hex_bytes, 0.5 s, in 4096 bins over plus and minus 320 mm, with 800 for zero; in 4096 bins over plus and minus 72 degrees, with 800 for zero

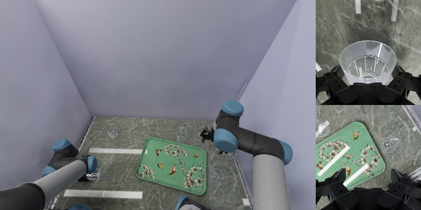R 289 678 370, -1 100 -3, 73 -1 -69, 85. L -410 942 327, 29 94 -16, 3 16 99, 85. Camera 980, 1 71 71, 100 -1 0

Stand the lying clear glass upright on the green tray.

8008008008008008000027FC7FA7EC8008008004B4
